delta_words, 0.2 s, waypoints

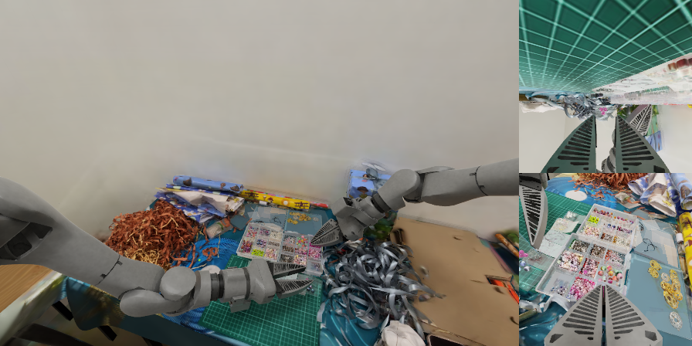R 193 592 476, -61 79 9, -3 -13 99, 1. L 127 562 338, 91 29 28, -30 0 95, 33. Base. Camera 622, 0 54 84, 100 0 0

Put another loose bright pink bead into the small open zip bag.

R up 9 near 1 tipaway 0 close 1 L right 0 tipaway 0 close 3 B500500500
